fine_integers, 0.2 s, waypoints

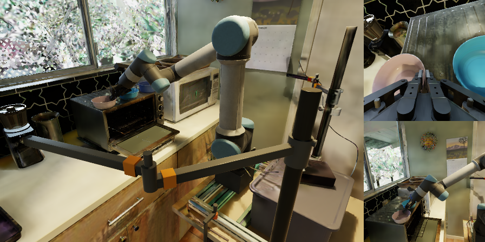R 546 313 292, 61 35 -71, 20 -94 -29, 6. Camera -422 823 642, 63 -65 -42, -72 -69 0
54606,31272,29205,-26212,-1202,-9520,583

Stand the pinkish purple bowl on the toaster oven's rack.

54490,31245,29707,-26213,-1201,-9515,0
